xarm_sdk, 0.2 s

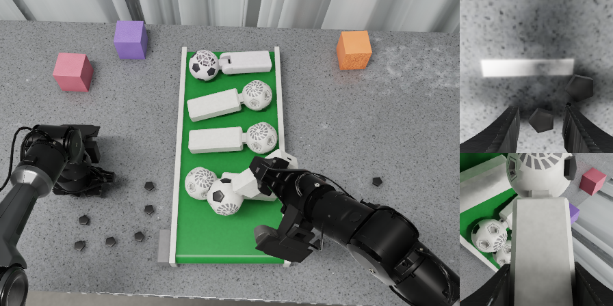R 265 -48 216, 63 50 -60, 5 74 67, 44. L 300 299 17, 2 0 -100, 1 -100 0, 37. Camera -1 0 850, 42 2 -91, 3 -100 -1
right.set_servo_cartesian([265.5, -47.9, 216.3, 131.8, 26.1, 149.8])
right.set_gripper_position(374)
left.set_servo_cartesian([299.6, 299.3, 17.2, 179.9, -1.3, 0.7])
left.set_gripper_position(315)

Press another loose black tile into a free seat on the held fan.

right.set_gripper_position(0)
left.set_servo_cartesian([297.5, 299.6, 19.1, 179.7, -0.6, 1.3])
left.set_gripper_position(317)
